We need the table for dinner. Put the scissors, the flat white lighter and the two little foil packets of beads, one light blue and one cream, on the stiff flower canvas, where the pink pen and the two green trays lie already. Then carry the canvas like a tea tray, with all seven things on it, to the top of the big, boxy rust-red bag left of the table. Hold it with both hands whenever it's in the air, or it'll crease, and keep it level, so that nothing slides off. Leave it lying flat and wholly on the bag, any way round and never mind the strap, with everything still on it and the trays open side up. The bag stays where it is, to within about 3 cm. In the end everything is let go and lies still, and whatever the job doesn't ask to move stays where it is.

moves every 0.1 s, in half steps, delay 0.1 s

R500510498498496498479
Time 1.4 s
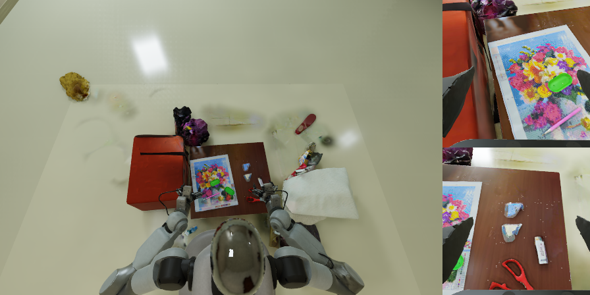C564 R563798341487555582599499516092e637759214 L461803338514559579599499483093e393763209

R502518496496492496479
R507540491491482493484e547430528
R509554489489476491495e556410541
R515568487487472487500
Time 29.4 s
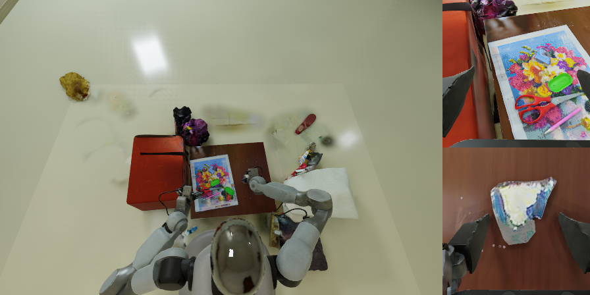C564 R554862365496591542599499511065e621743293 L461803338514559579599499483093e393763209

R500506500
R500500500
R500500500
hold
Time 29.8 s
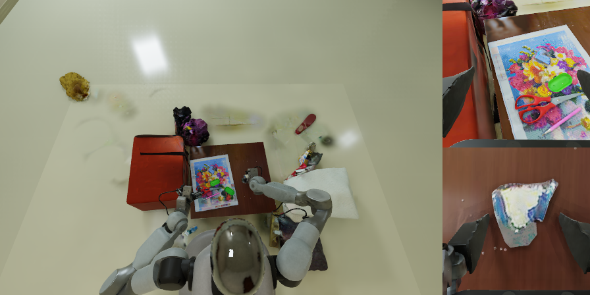C564 R554862365496590542599499511066e621743293 L461803338514559579599499483093e393763209

hold
R500500500500500500460
R500500500500500500460
R504502498500500500460
R506504495500500500460
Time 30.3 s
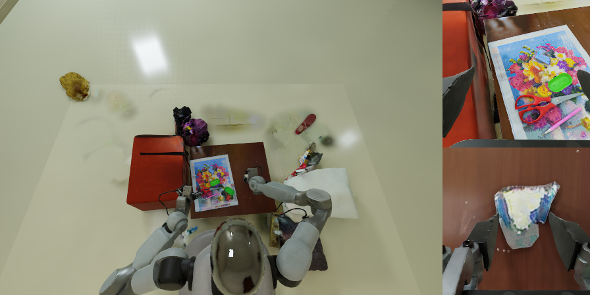C564 R553861365495590543599500511047e621743293 L461803338514559579599499483093e393763209

R506504495500500498460
R506504495498500498460
R504484496
R504464496
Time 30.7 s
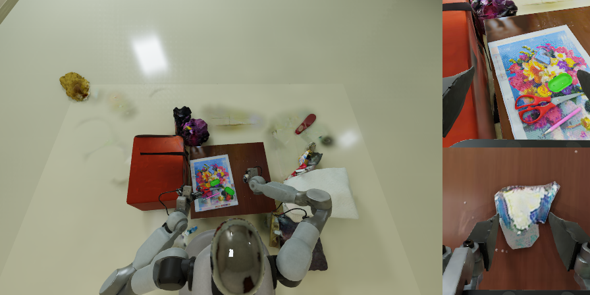C564 R554861365496590542599499511047e621743293 L461803338514559579599499483093e393763209

R489446507
R473442514
R477462510
R488484503
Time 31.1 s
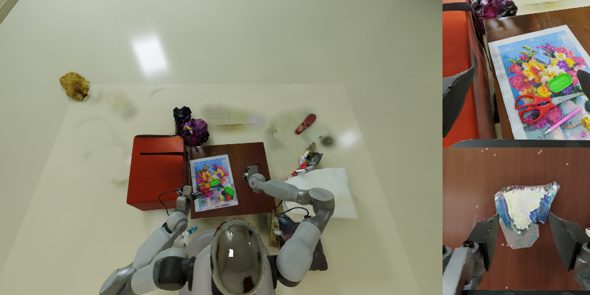C564 R552853366496591542599499511047e622740294 L461803338514559579599499483093e393763209

hold
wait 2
R484498505
R469500513
R444500523502496502490
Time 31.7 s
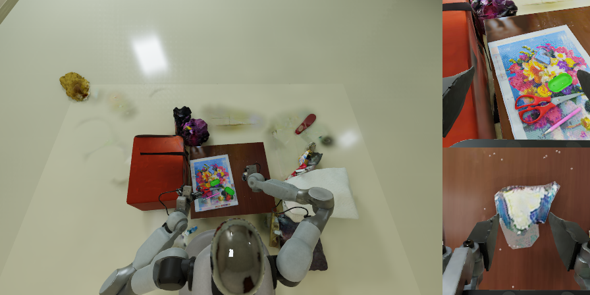C564 R549852366496591542599499511047e621740295 L461803338514559579599499483093e393763209

R436500528502494500490
R432502528
R432500530500496500490
R435500532500496500490e450526521
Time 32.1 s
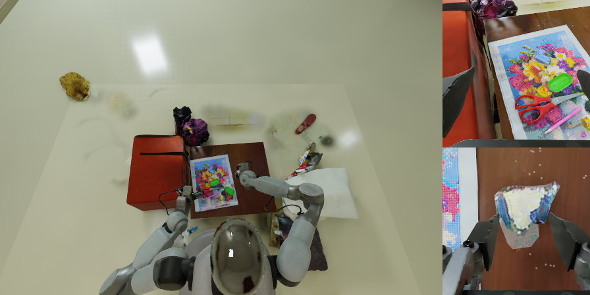C564 R536852371495591542599499515047e612743301 L461803338514559579599499483093e393763209

R435500532500496500490e447526519
R454502522
R454502522502498502490
R446504527502496500490
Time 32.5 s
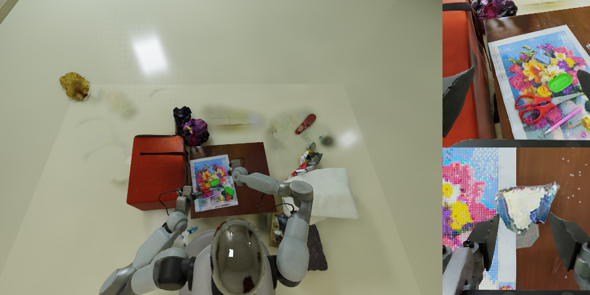C564 R525852376493591542598499517047e602746305 L461803338514559579599499483093e393763209

R432504526
R450500523500496500490
R466510519
R472516519
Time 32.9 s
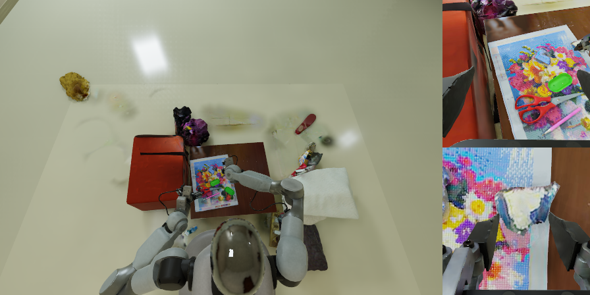C564 R514853380492590542598499520047e592748308 L461803338514559579599499483093e393763209

R471518513500498500490
R479516510
R487514511
R491510507
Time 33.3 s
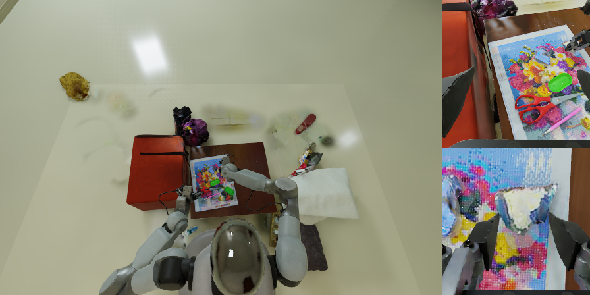C564 R508856382491591542598500521047e586750309 L461803338514559579599499483093e393763209

R494512503
R496514502
R496516500
R496516502
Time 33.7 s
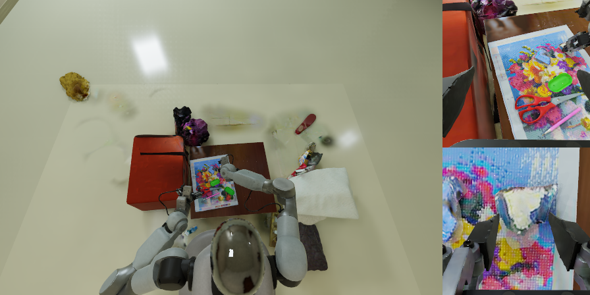C564 R507858383492591542598499521047e584751309 L461803338514559579599499483093e393763209

R498516502
R500510502500498500518
R500504500500498500518
R500500502502500500516
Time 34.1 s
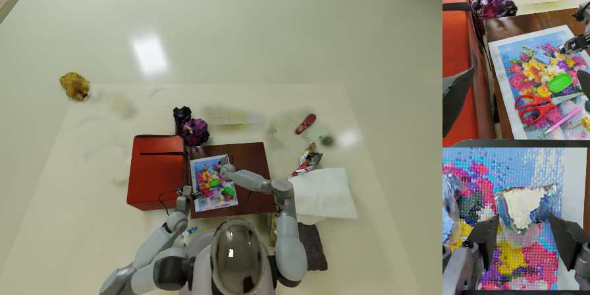C564 R507861383491591541598500522053e582752309 L461803338514559579599499483093e393763209

R500500502502500500507
hold
hold
hold
